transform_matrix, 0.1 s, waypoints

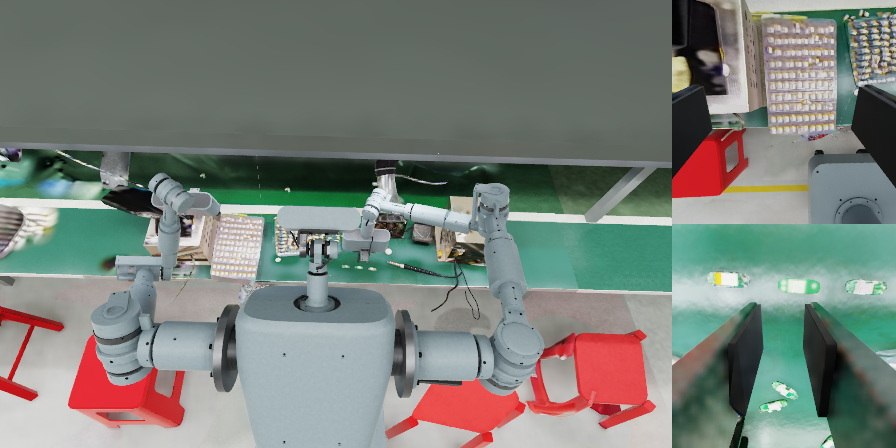R 468 -133 47, 1 0 -100, 1 100 0, 24. L 447 380 338, 32 0 -95, -2 -100 -1, 88. Camera -193 -29 1359, 52 0 -85, 3 -100 2
right matrix: -1.000 0.009 0.006 0.468 0.009 1.000 -0.001 -0.133 -0.006 -0.001 -1.000 0.047; gripper: 0.024
left matrix: 0.945 -0.022 0.325 0.447 -0.023 -1.000 -0.001 0.380 0.325 -0.007 -0.946 0.338; gripper: 0.088

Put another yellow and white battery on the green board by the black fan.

right matrix: -1.000 -0.014 0.008 0.515 -0.014 1.000 0.006 -0.074 -0.009 0.006 -1.000 0.053; gripper: 0.023
left matrix: 0.945 -0.022 0.326 0.447 -0.023 -1.000 -0.001 0.382 0.326 -0.006 -0.945 0.337
